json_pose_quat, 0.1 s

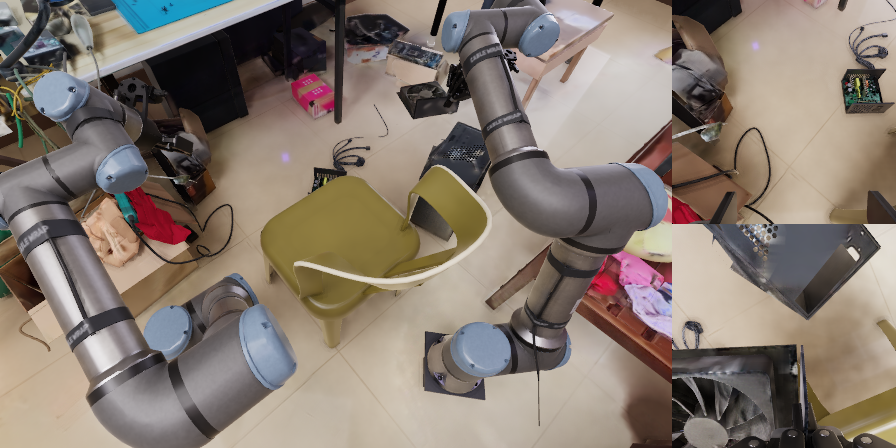R 636 -318 574, -6 27 -96, -97 -23 0, 3. L 382 384 606, 47 -8 -88, -12 -99 2, 87. Camera -187 -35 1225, 52 2 -85, 5 -100 1
{"right": {"position": [0.636, -0.318, 0.574], "rotation": [0.088, -0.776, 0.614, 0.111], "gripper": 0.003}, "left": {"position": [0.382, 0.384, 0.606], "rotation": [0.026, 0.967, -0.058, 0.246], "gripper": 0.087}}

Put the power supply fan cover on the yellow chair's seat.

{"right": {"position": [0.632, -0.312, 0.584], "rotation": [0.093, -0.761, 0.632, 0.114], "gripper": 0.000}}
